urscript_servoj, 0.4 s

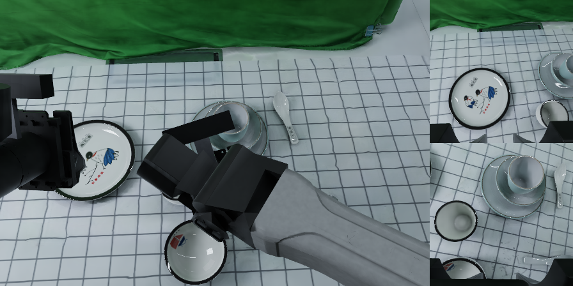R joints 56 108 95 -61 25 36, 256 -5 136, 50 -3 -87, 23 -96 17, 45. L joints -11 70 69 -47 -2 -7, 301 236 205, 66 -9 -74, -8 -100 5, 35. Camera 93 19 676, 45 -1 -89, -2 -100 0
servoj([0.9786, 1.8774, 1.6587, -1.0674, 0.4406, 0.6317]) # right
rq_move(99) # right
servoj([-0.1999, 1.2214, 1.2055, -0.8194, -0.0369, -0.1260]) # left
rq_move(134) # left

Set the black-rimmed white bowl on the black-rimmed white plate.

servoj([0.8268, 1.7420, 1.4350, -0.8006, 0.3891, 0.4553]) # right
rq_move(95) # right
servoj([-0.3608, 1.2080, 1.1163, -0.8683, -0.0829, -0.2737]) # left
rq_move(131) # left
